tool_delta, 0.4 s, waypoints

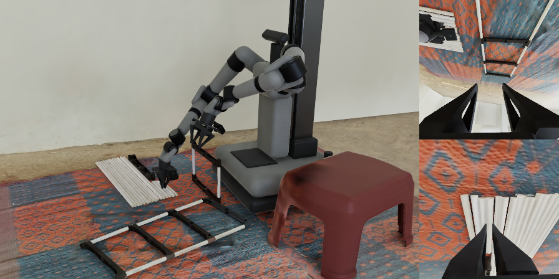R -219 926 1886, -8 100 -4, -85 -9 -52, 10. L -54 629 1677, -42 88 -21, 63 11 -77, 48. Camera 966, 0 34 94, 100 0 0

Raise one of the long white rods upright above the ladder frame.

R502503505499500500501 L462452488520483553501
